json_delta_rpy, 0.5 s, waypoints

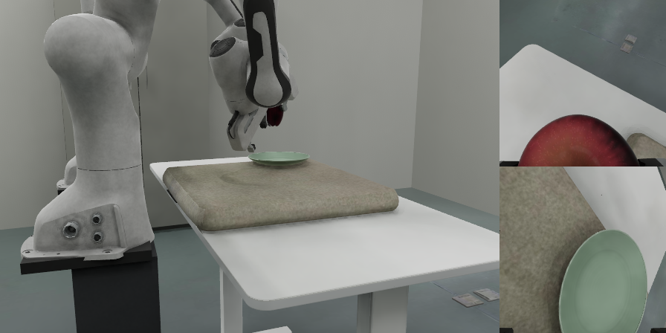R 379 99 146, 43 43 -79, 55 57 61, 78. L 492 305 207, 38 28 -88, 60 -80 1, 66. Camera 18 -1091 302, 27 94 -19, 96 -27 -1

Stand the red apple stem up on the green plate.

{"right": {"position": {"x": -18.1, "y": -81.0, "z": 46.9}, "rotation": {"roll": -3.4, "pitch": 3.7, "yaw": 0.3}}, "left": {"position": {"x": -13.3, "y": -56.4, "z": -17.2}, "grip": 0.78}}
